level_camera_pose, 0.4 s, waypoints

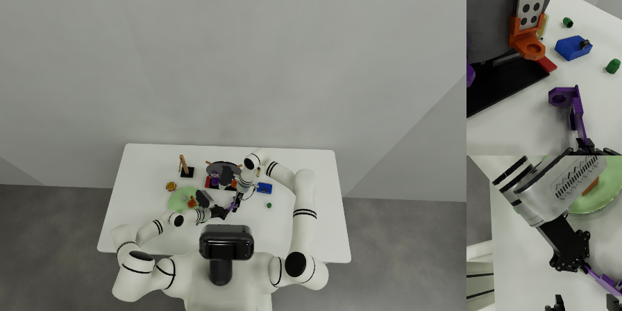R -1 1182 404, -23 95 -21, 16 25 96, 55. L -43 1305 411, 66 68 31, 61 -24 -75, 3. Camera 1330, -1 87 49, 100 1 0
R500795351477595479516525596055 L489826353566568531561476425003

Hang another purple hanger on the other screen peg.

R500796351477595479516524596055 L489820353566569531561476424000
